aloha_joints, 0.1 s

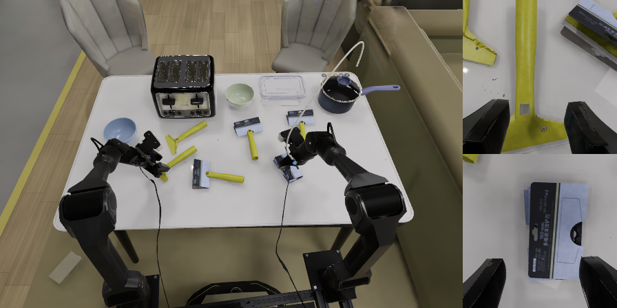R joints 3 103 -70 8 46 -20, 386 -223 84, 24 14 -96, 38 -92 -4, 56. L joints 5 112 -74 -41 51 90, 422 248 72, 28 -46 -84, -84 -54 2, 39. Camera -86 27 906, 54 -4 -84, -6 -100 0
[0.088, 1.952, -1.285, -0.720, 0.884, 1.578, 0.48, 0.058, 1.804, -1.218, 0.148, 0.808, -0.342, 0.68]

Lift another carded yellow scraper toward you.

[0.046, 1.861, -1.154, -0.700, 0.861, 1.614, 0.49, 0.084, 1.794, -1.213, 0.238, 0.753, -0.456, 0.68]
